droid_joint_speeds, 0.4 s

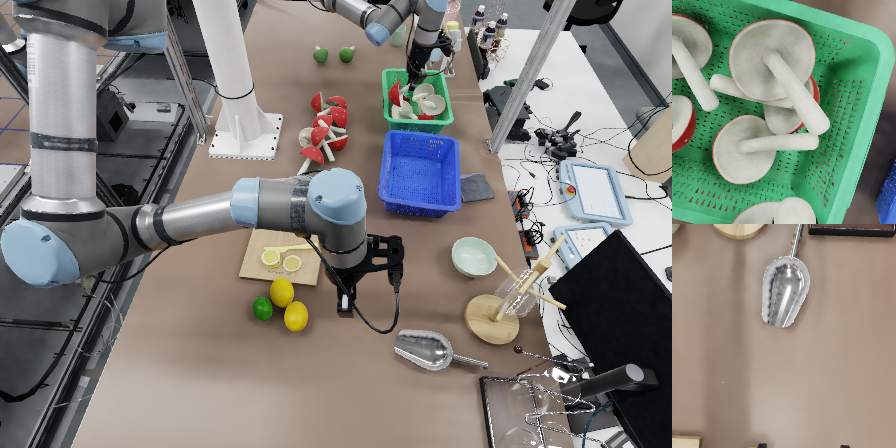R joints 101 -96 110 -107 131 -8, 434 -835 332, 10 -6 -99, -1 -100 5, 52. L joints -49 -153 -69 -80 -127 -67, 631 76 213, -9 -1 -100, 29 -96 -1, 20. Camera 420 -1130 1011, -3 57 -82, 100 6 1

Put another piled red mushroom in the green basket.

[0.00, 0.00, 0.00, 0.00, 0.00, 0.00, 0.41, -0.01, -0.05, 0.24, -0.09, -0.09, 0.35, 1.00]
